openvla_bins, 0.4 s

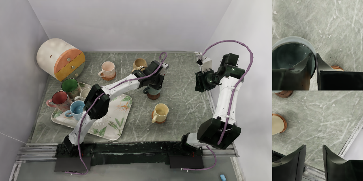R 337 -22 857, -30 -1 95, 88 -38 28, 32. L 149 -29 994, 59 1 81, 72 44 -54, 6. Camera 958, 4 -51 -86

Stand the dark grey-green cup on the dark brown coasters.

128 128 128 128 128 128 89 129 127 127 129 130 128 83
